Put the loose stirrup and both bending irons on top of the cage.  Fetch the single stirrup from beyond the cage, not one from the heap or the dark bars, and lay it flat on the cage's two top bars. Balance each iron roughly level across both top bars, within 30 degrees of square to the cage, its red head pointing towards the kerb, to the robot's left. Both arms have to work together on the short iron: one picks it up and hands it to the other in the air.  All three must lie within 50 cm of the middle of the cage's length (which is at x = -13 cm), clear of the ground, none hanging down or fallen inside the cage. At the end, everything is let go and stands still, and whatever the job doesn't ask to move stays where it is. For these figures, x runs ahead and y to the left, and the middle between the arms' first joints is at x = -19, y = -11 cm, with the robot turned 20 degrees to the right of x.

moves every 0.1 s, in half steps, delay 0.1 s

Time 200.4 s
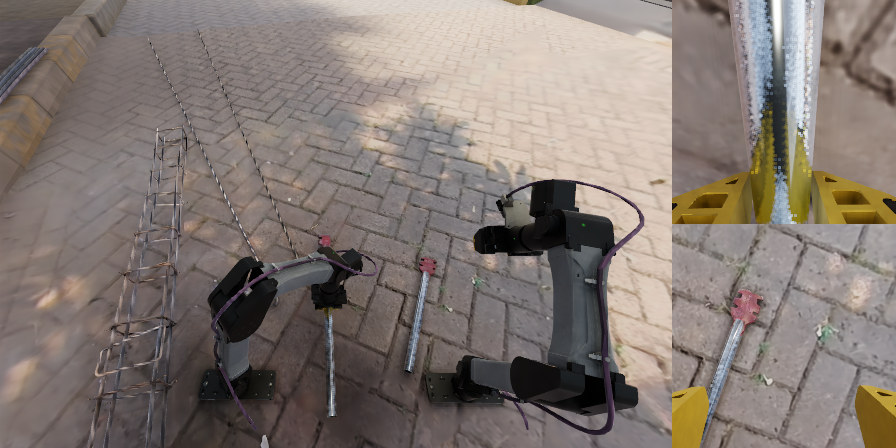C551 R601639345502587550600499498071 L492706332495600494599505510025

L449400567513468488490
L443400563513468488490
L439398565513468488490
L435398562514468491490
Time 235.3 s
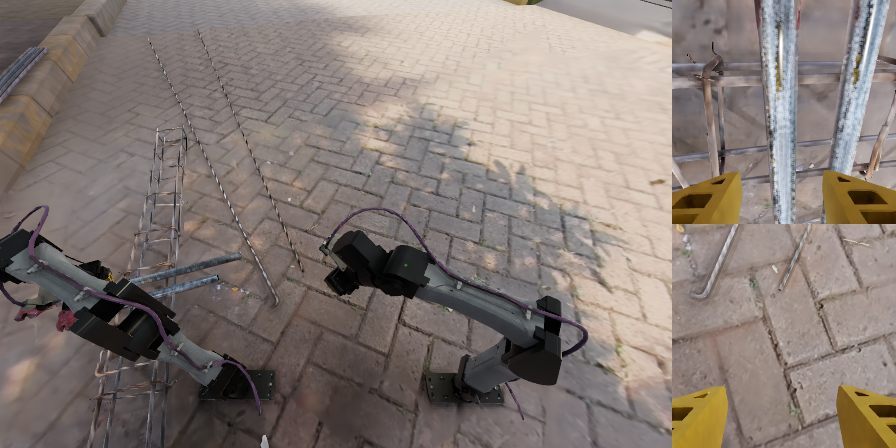C551 R501654333456577547567493574051 L356662318494599515467484593036

hold
hold
hold
hold
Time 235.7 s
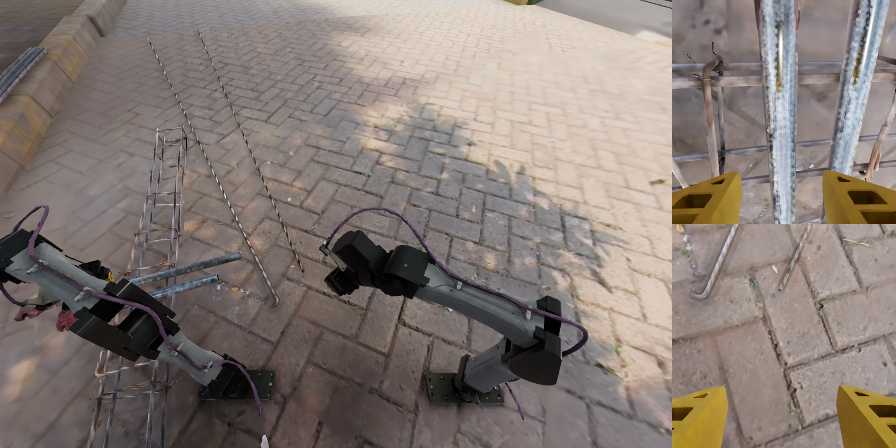C551 R501654333456577547567493574051 L356662318494599515467484593036

hold
hold
hold
hold
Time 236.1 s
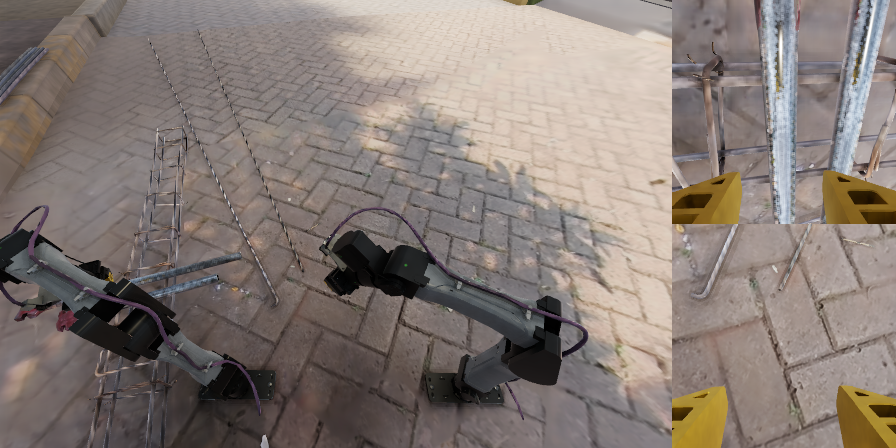C551 R501654333456577547567493574051 L356662318494599515467484593036

done
